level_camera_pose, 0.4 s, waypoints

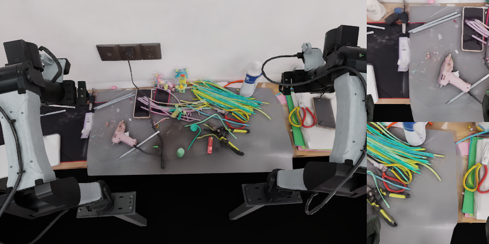R 356 544 436, -2 89 45, 100 0 5, 98. L -358 538 398, -4 87 48, 100 0 7, 98. Camera 861, -1 87 49, 100 1 0
R589636359498589545600500505098 L410635350496587548600500507098

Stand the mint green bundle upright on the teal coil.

R569648352478587545592503540093
